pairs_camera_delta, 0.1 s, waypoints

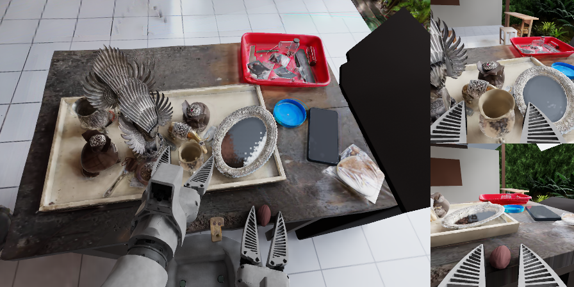R 117 169 548, 17 -74 65, 98 19 -4, 52. L -59 31 541, 15 -52 84, 98 20 -5, 92. Base. Camera 568, 5 -48 -87

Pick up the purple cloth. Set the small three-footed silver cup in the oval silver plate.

R: position x=+0 y=-1 z=+3 rotation rx=-0.3 ry=+0.0 rz=-0.1 grip=+1 | L: position x=+2 y=-7 z=+8 rotation rx=+0.5 ry=-0.2 rz=-0.5 grip=+2 | base forward=+0 left=+0 turn_left=+0.0
